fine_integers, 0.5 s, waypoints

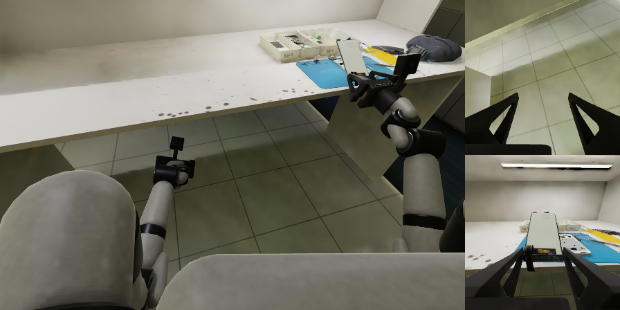R 627 -305 49, 96 24 14, 24 -97 -1, 70. L 598 275 -290, 75 13 -64, -1 -98 -20, 89. Base. Camera 63 62 318, 69 0 -72, 0 -100 0
62748,-30500,4926,-19273,-2295,-22219,6999,59800,27504,-28998,-26934,1327,-12264,8915,0,0,0

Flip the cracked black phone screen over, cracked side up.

62554,-30899,6782,-19830,-5826,-24670,5923,59798,27488,-29019,-26936,1316,-12265,8915,0,0,-1
